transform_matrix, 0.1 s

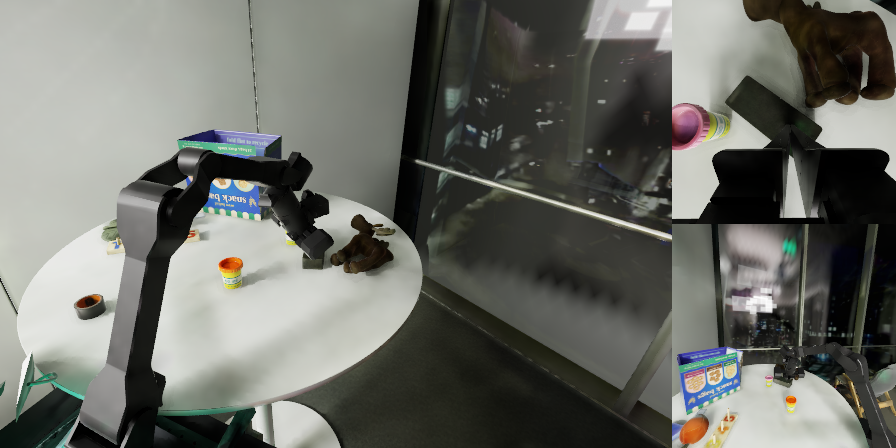R 492 -33 43, 45 -20 -87, -53 -85 -7, 0. Camera -128 -343 452, 83 34 -44, 39 -92 4
matrix: 0.723 -0.526 0.447 0.492 -0.491 -0.847 -0.203 -0.033 0.485 -0.073 -0.871 0.043; gripper: 0.000

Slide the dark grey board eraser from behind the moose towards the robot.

matrix: 0.738 -0.527 0.421 0.475 -0.475 -0.849 -0.231 -0.037 0.479 -0.030 -0.877 0.038
